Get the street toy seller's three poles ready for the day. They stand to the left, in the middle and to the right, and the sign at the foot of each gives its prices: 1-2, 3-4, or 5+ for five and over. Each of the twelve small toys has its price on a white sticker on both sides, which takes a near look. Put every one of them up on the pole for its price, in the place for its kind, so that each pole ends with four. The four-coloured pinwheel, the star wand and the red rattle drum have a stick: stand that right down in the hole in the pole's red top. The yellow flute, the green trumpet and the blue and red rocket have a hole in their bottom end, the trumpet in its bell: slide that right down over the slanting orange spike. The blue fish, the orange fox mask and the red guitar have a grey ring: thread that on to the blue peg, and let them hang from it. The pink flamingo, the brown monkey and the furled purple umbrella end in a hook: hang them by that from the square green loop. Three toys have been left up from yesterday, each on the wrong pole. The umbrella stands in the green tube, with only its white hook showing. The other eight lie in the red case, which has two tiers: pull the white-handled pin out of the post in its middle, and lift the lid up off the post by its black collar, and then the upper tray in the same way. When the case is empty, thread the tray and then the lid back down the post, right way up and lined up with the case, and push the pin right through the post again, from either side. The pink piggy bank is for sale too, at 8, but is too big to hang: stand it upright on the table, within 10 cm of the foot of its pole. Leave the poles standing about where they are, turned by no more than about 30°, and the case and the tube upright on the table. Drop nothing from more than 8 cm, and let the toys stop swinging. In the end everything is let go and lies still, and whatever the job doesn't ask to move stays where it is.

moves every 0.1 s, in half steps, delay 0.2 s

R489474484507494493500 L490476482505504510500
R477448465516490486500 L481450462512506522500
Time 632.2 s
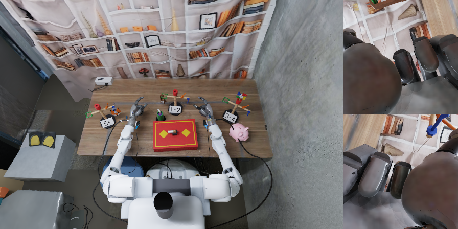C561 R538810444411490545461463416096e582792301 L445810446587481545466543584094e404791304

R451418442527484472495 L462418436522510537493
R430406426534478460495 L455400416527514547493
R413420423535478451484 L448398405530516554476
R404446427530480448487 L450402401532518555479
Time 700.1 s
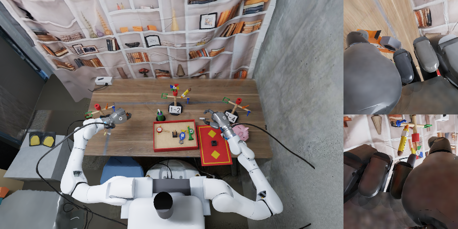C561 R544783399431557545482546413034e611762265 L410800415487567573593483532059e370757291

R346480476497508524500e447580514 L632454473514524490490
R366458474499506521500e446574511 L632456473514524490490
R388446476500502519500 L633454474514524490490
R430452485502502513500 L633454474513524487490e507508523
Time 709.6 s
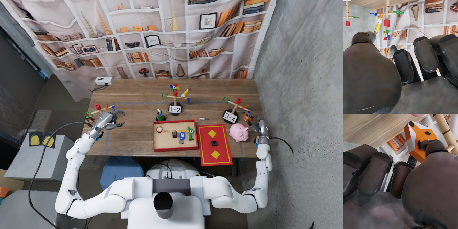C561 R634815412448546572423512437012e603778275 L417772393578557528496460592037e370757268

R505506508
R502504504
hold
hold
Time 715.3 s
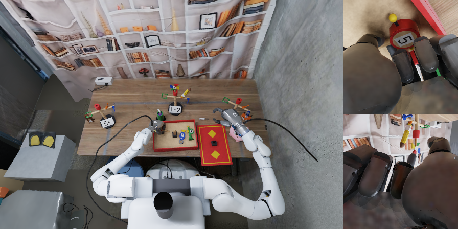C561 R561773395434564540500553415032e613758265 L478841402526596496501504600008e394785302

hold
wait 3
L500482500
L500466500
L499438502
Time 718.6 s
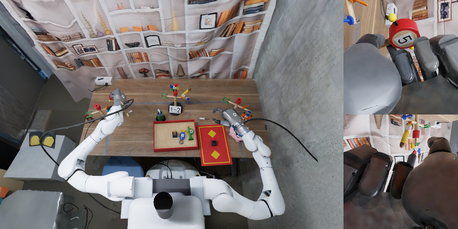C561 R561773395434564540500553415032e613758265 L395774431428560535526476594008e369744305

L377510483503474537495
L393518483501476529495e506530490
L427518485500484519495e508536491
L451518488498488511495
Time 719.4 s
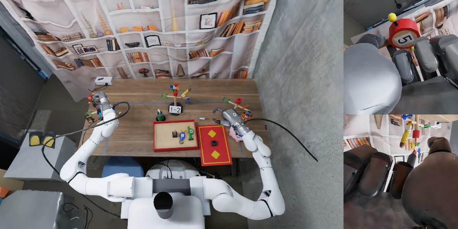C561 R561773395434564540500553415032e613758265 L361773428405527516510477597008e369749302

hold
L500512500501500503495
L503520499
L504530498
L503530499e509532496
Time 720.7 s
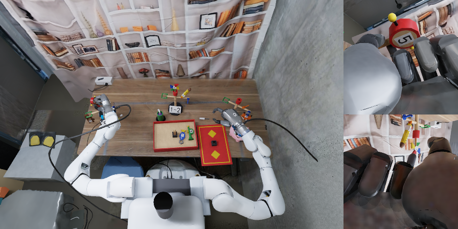C561 R561773395434564540500553415032e613758265 L361781428405526517511476597008e372756301

L499514497
hold
hold
hold
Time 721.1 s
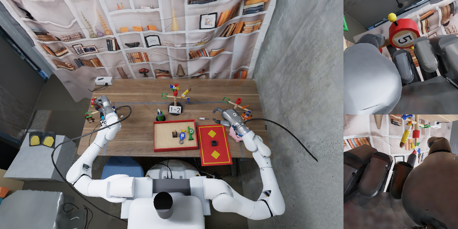C561 R561773395434564540500553415032e613758265 L362784428405526517510477597008e373759301

hold
L499500497500500500518
L498498496500500500518
L498498496500500500512
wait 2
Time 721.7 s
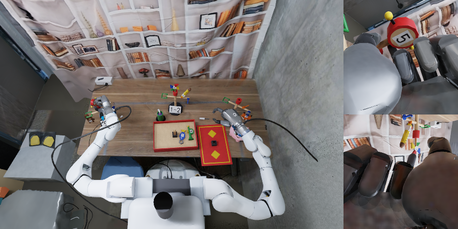C561 R561773395434564540500553415032e613758265 L361784427405526516510477597020e373759301

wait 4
L515494498
L532490494
L565486490498502499500
L586486487497504498500
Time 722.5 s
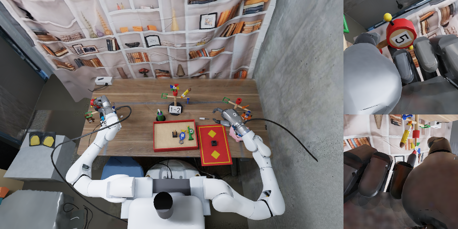C561 R561773395434564540500553415032e613758265 L362783426405526516510477597021e373759301

L613496476486520492500
L628508464475532487500
L629506455473536486500
L626506456476536485500e495490497
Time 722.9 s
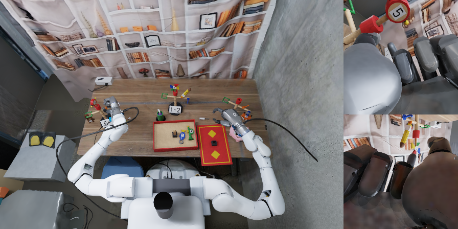C561 R561773395434564540500553415032e613758265 L381783422408532522517484597021e373760302

L625512457476536485506e500500500
L627518458476538485506
L626518460477540484509
L624520459478540482506
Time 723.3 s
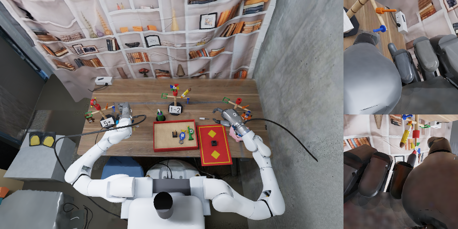C561 R561773395434564540500553415032e613758265 L407787413420547536541500591024e372757302

L621524460478538482507
L623530461477540484505
L625536462477540484508
L622540462478540482506
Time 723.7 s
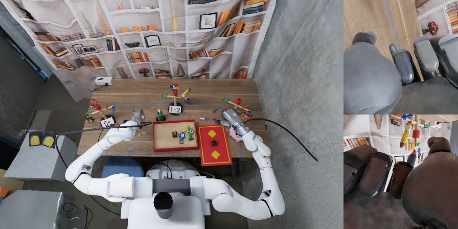C561 R561773395434564540500553415032e613758265 L432792404439564547565507576033e373757304

L622544462478540482507
L621548460477540484505
L621550460477540484507
L620554459476540483506
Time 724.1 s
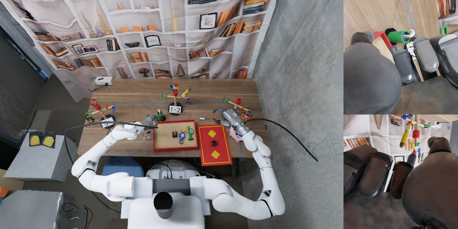C561 R561773395434564540500553415032e613758265 L457801396462578550585508553041e378762311

L618556460474540484500
L618558460475538487500
L617562462475538487500
L616564461475538487500
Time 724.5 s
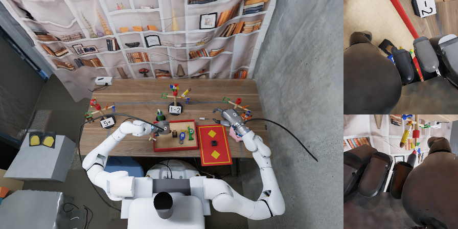C561 R561773395434564540500553415032e613758265 L481811387485589544597504526047e388768321

L598560467479532489500
L586552471482528491500
L559538480486520496500e542490538
L539524486489512498500e523482531
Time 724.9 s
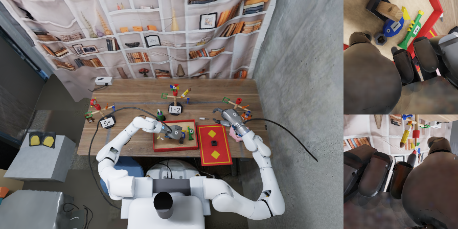C561 R561773395434564540500553415032e613758265 L503822380503595531600496501047e402773331

L514514499
L506508499
hold
hold
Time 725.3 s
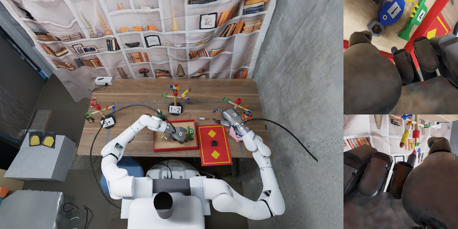C561 R561773395434564540500553415032e613758265 L509827377507597525600494494047e407772336

hold
L502522504
L500540507
L499536502
L501530498e497494505
L504526500e496490507
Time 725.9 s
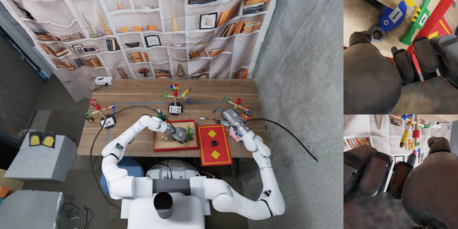C561 R561773395434564540500553415032e613758265 L509831379507596525600495494047e408772336

L496530502
L496524502
L498518503
L500516500
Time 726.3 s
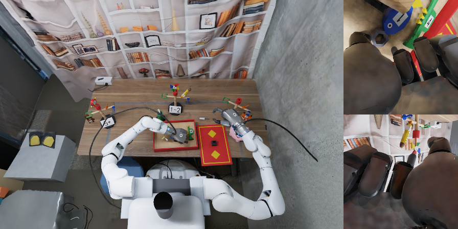C561 R561773395434564540500553415032e613758265 L510836379507597525600494494047e408772336

L500516500
L501512498
L503510495500500500485e498494503
L505508491500500500485e496494502
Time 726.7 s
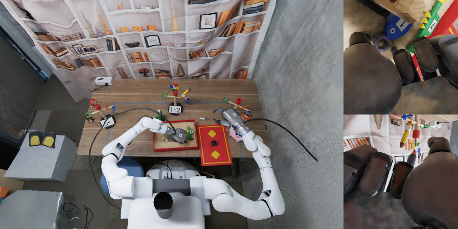C561 R561773395434564540500553415032e613758265 L510839380507597525600495494047e408772336

L500506493499502502460
L499502497499502502468
L498500499500500500474
L499500497500500500474
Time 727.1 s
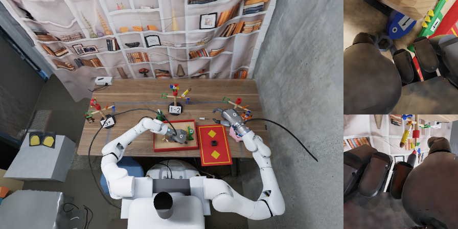C561 R561773395434564540500553415032e613758265 L511840379507597525600495494029e408772336

L499500497500500500474
hold
hold
hold
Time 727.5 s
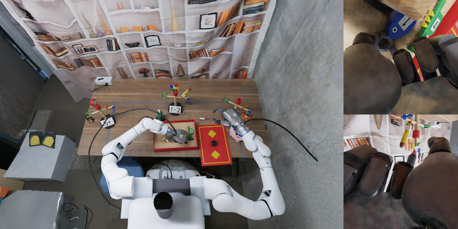C561 R561773395434564540500553415032e613758265 L511840379507597525600495494029e408771337

hold
L500484500
L500468500
L501440503
L499420506
L500432507
L499454509
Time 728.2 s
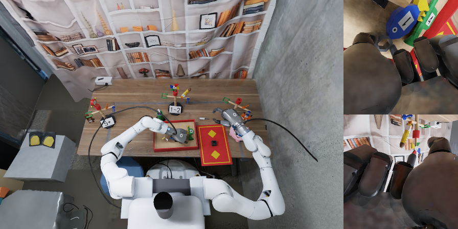C561 R561773395434564540500553415032e613758265 L510832377506597524600495494029e407770337

L500480504
L500492504e496488507
Le495490504
hold
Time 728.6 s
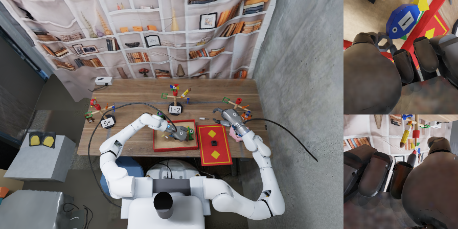C561 R561773395434564540500553415032e613758265 L510825378507597525600495494029e406767339

hold
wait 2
R469502504507492500500 L489474479493500493490
R439504507513484498500 L476448459484498488490
R396508509517474499500 L448414451474494482490
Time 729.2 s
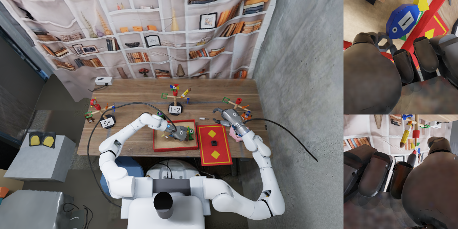C561 R560772396434564540501553416032e613759267 L510824378508597524600494494029e404766339

R371510515522468499500 L431392448465492476490
R357512515523464500500 L416380488461482476490
R357514515523462500500 L414380522460476478490
R357514515524462499500 L428388578465468485490
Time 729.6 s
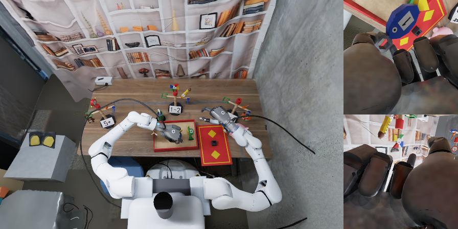C561 R540773398428559537516565426032e613761280 L501805367522597502597478501029e392760334

R356510517526464500500 L447398606470464491490
R373504516522468502500 L473416608479468496490
R393500514518472502500 L489432599487472499490
R429500513512482500500 L501456567493480500490
